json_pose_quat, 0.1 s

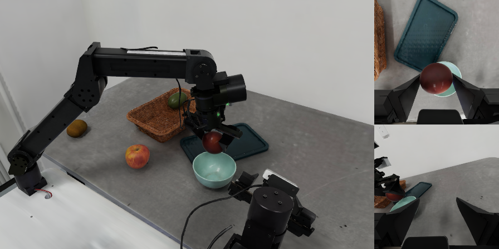R 240 -287 125, 96 12 -26, 5 -96 -26, 87. L 327 -90 110, 25 -4 -97, -12 -99 1, 69. Camera -199 -345 585, 68 45 -58, 54 -84 -1
{"right": {"position": [0.240, -0.287, 0.125], "rotation": [0.120, -0.792, 0.059, -0.596], "gripper": 0.087}, "left": {"position": [0.327, -0.090, 0.110], "rotation": [0.015, 0.990, -0.058, 0.126], "gripper": 0.069}}

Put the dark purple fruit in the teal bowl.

{"right": {"position": [0.240, -0.288, 0.125]}, "left": {"position": [0.310, -0.101, 0.086], "rotation": [0.009, 0.989, -0.101, 0.112], "gripper": 0.063}}
